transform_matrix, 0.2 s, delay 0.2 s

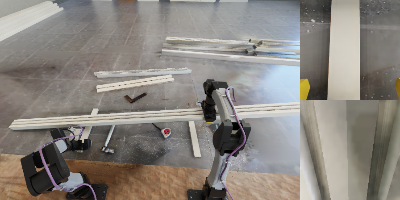R 393 -345 180, 5 -15 -99, -100 -2 -5, 64. L 256 441 21, 55 -1 -83, 2 -100 3, 92. Camera -123 -26 845, 69 4 -73, 5 -100 0
right matrix: 0.008 -0.999 0.051 0.393 -0.988 -0.016 -0.153 -0.345 0.154 -0.049 -0.987 0.180; gripper: 0.064
left matrix: 0.832 0.024 0.554 0.256 0.037 -0.999 -0.012 0.441 0.553 0.031 -0.832 0.021; gripper: 0.092

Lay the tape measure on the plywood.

right matrix: -0.004 -0.998 0.062 0.396 -0.989 -0.006 -0.149 -0.345 0.149 -0.062 -0.987 0.180; gripper: 0.023
left matrix: 0.788 0.129 0.602 0.247 0.115 -0.991 0.062 0.378 0.605 0.020 -0.796 0.061; gripper: 0.093
